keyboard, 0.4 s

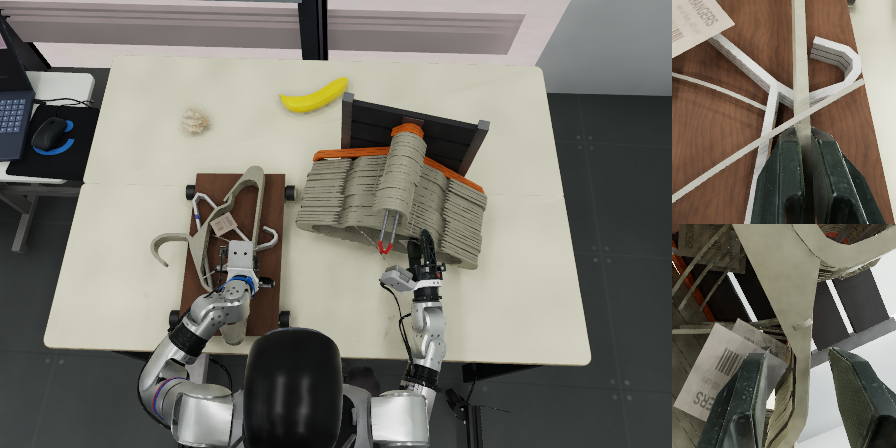R 168 933 352, -8 -14 99, 44 -89 -9, 33. L -176 1020 334, 5 66 75, 100 0 -6, 5. Camera 1102, 0 93 38, 100 0 0

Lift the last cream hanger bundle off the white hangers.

R> a23 r4 s46 q4 l3 L> d1 r36 w9 i4 e2 j5 x5
